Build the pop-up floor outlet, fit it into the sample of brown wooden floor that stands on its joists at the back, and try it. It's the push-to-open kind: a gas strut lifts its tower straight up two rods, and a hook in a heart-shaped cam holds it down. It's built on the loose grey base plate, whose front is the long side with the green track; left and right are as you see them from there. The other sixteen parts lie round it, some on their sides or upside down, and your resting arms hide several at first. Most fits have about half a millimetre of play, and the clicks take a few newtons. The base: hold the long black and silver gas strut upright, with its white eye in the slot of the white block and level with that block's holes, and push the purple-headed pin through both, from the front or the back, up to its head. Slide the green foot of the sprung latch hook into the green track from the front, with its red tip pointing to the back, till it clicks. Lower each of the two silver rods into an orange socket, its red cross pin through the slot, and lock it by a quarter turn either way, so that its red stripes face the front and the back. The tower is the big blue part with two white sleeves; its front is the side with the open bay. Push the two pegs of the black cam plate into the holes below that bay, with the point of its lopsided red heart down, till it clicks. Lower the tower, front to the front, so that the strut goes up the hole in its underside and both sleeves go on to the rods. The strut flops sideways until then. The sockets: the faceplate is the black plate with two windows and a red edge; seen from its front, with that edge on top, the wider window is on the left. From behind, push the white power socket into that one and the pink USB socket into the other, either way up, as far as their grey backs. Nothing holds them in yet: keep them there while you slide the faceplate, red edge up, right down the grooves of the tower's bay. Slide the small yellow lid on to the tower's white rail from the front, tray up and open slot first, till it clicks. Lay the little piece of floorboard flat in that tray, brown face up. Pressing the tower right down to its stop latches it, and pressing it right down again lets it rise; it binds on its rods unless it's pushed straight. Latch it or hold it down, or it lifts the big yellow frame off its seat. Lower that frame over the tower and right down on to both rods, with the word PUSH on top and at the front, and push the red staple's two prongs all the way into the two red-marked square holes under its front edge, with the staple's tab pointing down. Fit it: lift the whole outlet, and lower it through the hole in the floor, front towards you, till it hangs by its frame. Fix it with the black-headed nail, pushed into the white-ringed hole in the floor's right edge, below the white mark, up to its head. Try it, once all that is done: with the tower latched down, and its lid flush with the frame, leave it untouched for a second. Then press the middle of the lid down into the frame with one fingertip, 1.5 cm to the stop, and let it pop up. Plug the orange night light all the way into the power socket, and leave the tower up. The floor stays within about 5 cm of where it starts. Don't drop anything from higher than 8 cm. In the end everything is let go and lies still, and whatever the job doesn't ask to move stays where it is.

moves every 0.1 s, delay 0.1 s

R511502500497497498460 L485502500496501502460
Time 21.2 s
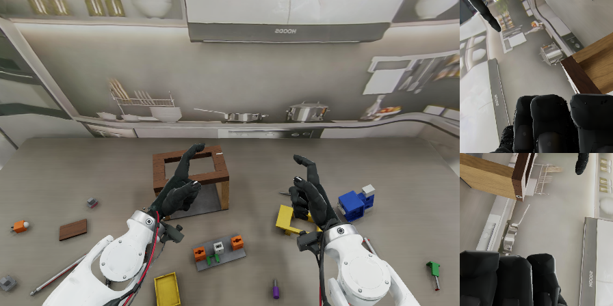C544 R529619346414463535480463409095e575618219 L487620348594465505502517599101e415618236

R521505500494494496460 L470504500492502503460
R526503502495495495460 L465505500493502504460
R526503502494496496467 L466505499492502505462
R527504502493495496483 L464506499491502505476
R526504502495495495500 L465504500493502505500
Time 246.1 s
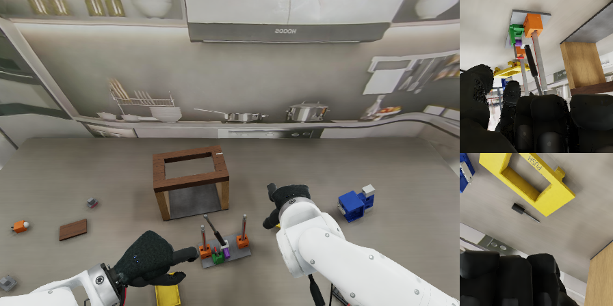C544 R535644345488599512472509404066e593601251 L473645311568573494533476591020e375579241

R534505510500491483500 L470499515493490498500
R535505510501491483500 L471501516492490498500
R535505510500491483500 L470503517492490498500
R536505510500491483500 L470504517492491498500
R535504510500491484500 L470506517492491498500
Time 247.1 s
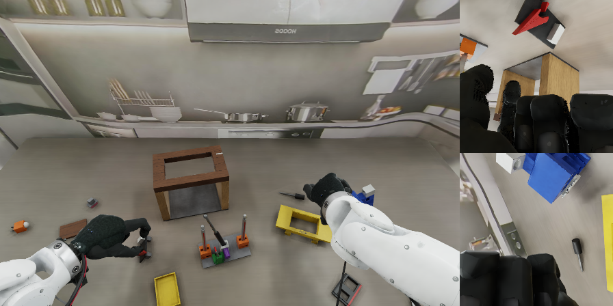C544 R569647356542588521516515403066e605588251 L444652328578563500498503600020e374575239

R528505507500494487500 L486516520495493497500
R523505505499495490500 L491513517496495497500
R513503502500498495500 L495507510498497498500
R512502502500498495500 L497506508499497499500e504510500
R511503502500497494500 L497507509498497499500
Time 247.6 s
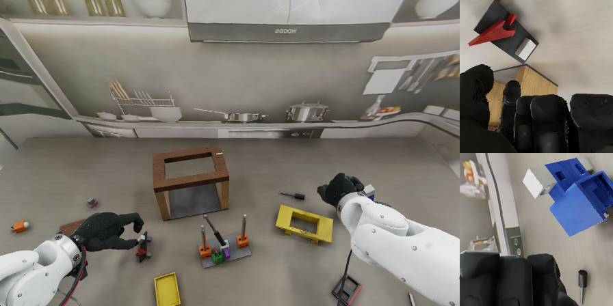C544 R578648359553581526527513405066e607585250 L440657335580560503489510599020e376580242

R513503502500498495500 L497509507498497498500
R510503501499498496500 L497507506498498498500
R509502501499498496500 L497506505
R508502501500498496500 L497504506499498499500
R508502501500499497500 L498503506
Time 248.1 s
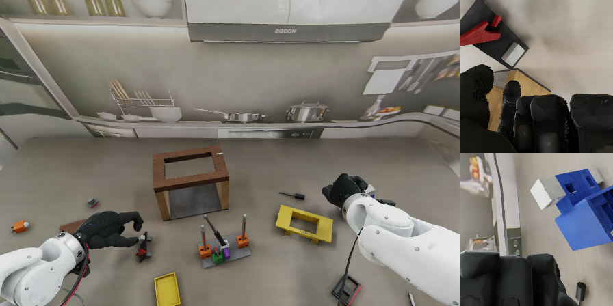C544 R583649360558576528532511406066e607584250 L438661338581559504486513598020e378583243

R509502501500499497500 L498504506499498499500
R507501501500499497500 L498503505
R504502499 L500500503
R502502499
R502502499
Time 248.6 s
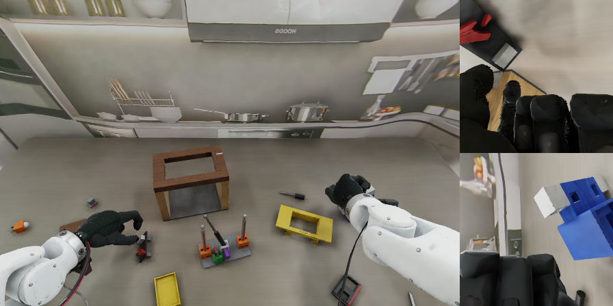C544 R585649361560574529533510406066e607584251 L437663339581558504484514598020e379585243

R501502499
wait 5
R503504502499500501500 L503505499499500500500
R506507503 L506510499498500499500
R504506503 L504509499
R502504502499500501500 L503508498
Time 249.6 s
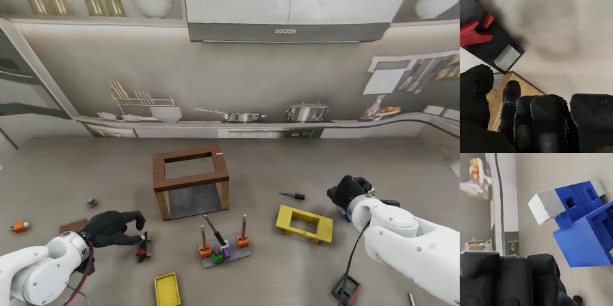C544 R587651361560575528533509406066e607584251 L439664339582557504484516597020e380586244

R501504502 L503508498
R502504502 L504509498
R501504502 L503508498
R501505502 L502508498
R502506501 L502509498
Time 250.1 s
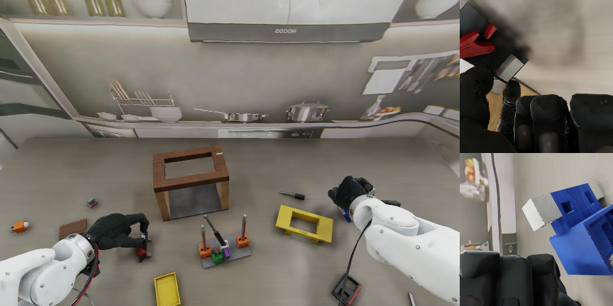C544 R588653362559576528533508406066e606584251 L441667340582557504484516597020e381588245

R501504501 L502508498
R500503500 L501505497
R498501500 L499504497
L499504497
L499504497
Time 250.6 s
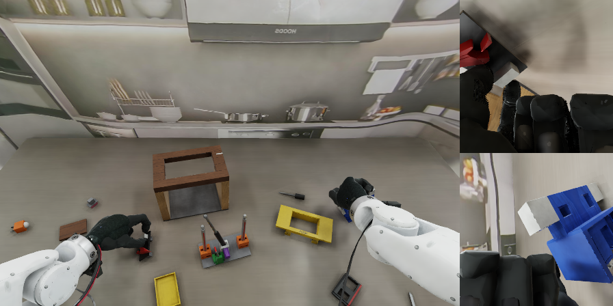C544 R589654362559576528533508406066e606585252 L441668340582557504484515598021e382589245

L499504497
L499504497
L499504497
L499503497
L500503497
L500503497
L500503498
L500503498
L500503498
L500503498
L500503498
L500503498
L500503498
R500500500500500500473 L500502498499500500484
R500500500500500500473 L500501498499500500484
R500500500500500500491 L500502498498500501493
R501500500500500500494 L500501498
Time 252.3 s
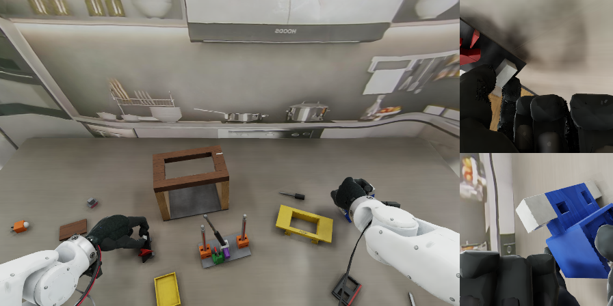C544 R589654362559576528533508406048e606585252 L441668340582557504484516597012e382589245

R501500500500500500494
R501500500500500500494
R501500500500500500504
hold
R500490500 L500489499
R501481500 L500478499
R500473506500502504500 L504472496506505504491
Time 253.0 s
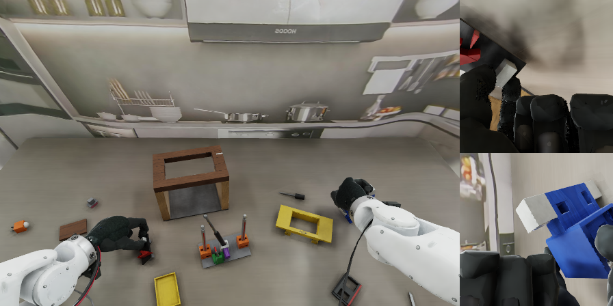C544 R588652362559576527534507406048e607584251 L441666337581558501484519597012e380587244

R500471511499504508500 L507472492511509508491
R500473514499505511500 L510478488512510510491
R501477515498506513500 L511483486512510510491
R500481514498507513500 L514486485512511510491
R498482513498507513500 L515487485512511510491
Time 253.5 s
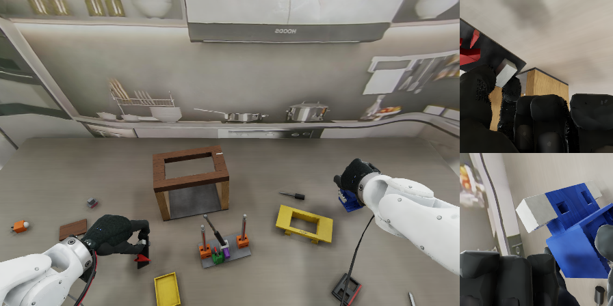C544 R588642366544588517523508403048e608581253 L446659330568573500501499600012e376580241

R495485509498506514500 L518486485511511510491
R495485507498506514500 L521487485511511510491
R492488503497506513500 L525487486512511510491
R490489500497506513500 L527487486512511509491
R488491497498506513500 L529487486511511509491
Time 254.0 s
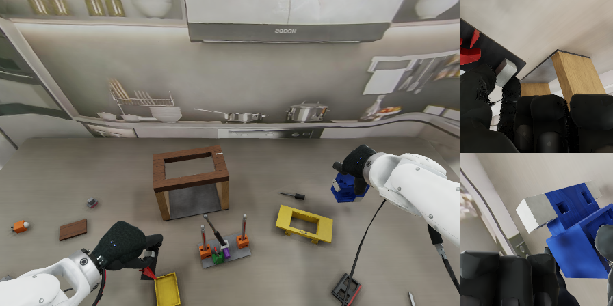C544 R584637368522597507510505401048e607581254 L456656320552585503523483596012e375578241

R487492495498506513500 L530488486511511510491
R486495492497506513500 L533487486512511509491
R486495491497506513500 L536488485512512509491
R485496489497506513500 L537489485511511509491
R485496488497506513500 L537488486510511508491
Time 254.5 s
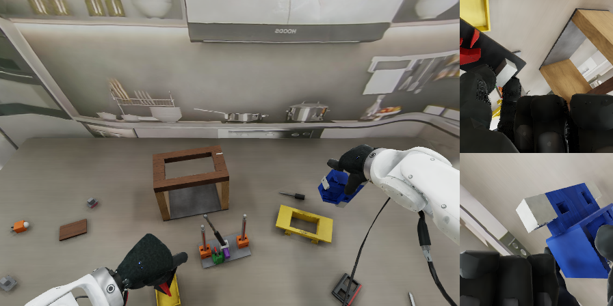C544 R576635363497600500498500400048e607581252 L470654311533594511546474585012e377581242

R491497493499504508500 L526489492507507504491
R490498492499504508500 L526490493507507504491
R485499488497505511500 L531491490510510508491
R490499491498503507500 L526491491507508504491
R490499490499503508500 L526491492507507504491
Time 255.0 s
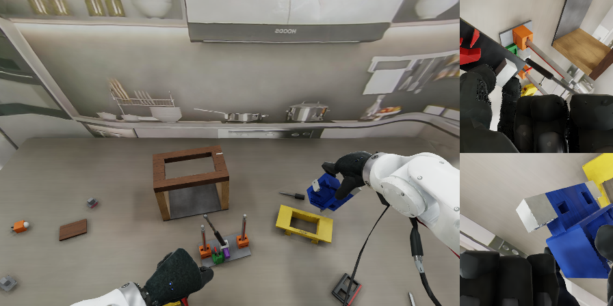C544 R569635358480598496491494401048e608582249 L483652304524595518560471574012e380586245

R485499486498505512500 L531492491510509508491
R489499490498503507500 L527491492507508504491
R489500490498504507500 L526491493507508504491
R484500486498506512500 L531493492510510509491
R489501489499503508500 L527491493506507504491e513515505
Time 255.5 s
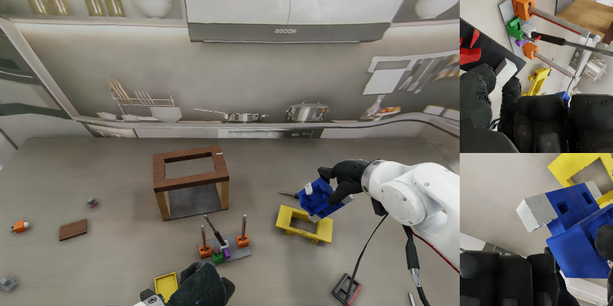C544 R562636351462592495484488402048e610583246 L494652299511595529575473561012e386592249

R489502488498503508500 L527491493507507504491e514515504
R485501484497505512500 L530493492510509509491
R481503480497506513500 L536494488510512509491
R482504480497506513500 L535493491511512509491
R482505480497505513500 L532495494511512510491
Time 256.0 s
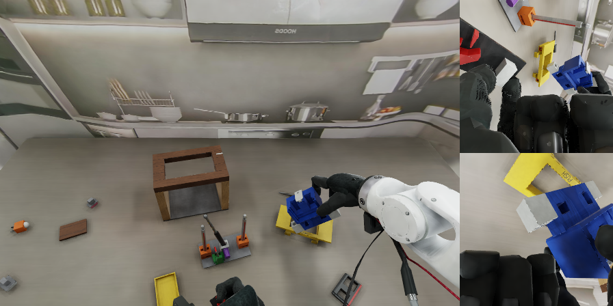C544 R553637343443582494479479405048e611584240 L507651293501591542587479544012e395600254

R484506480496506513500 L532494494511512509491
R484507479496506513500 L529495497512511509491
R484507479497506513500e499507482 L528496498511511510491
R485509478497506513500e499507482 L525498501511512510491
R484510478496506514500 L523497504511512510491
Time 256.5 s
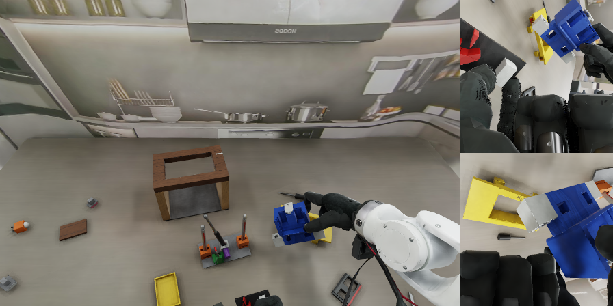C544 R544642332423563498475466410048e611586231 L521652290494580560598493520011e408605263

R486513477496506514500 L519500507511511511491
R487513477497506514500 L518500509512512510491
R489514477496505512500 L514501510511511509491
R491512481497504510500 L511500510509509508491
R493509486498503509500 L510499509507507506491
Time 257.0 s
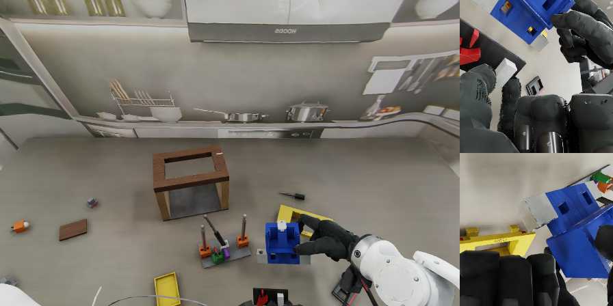C544 R539647322411546502475456414048e611588224 L526654292492568573600508503011e415604270

R496505492499502505500 L507498507504504503491
R498505494499502503500 L505499508502502501491
R497504494499502504500 L505500509502502501491
R496504493499502505500 L505500510502502501491
R497503495499502504500 L505499509502502501491
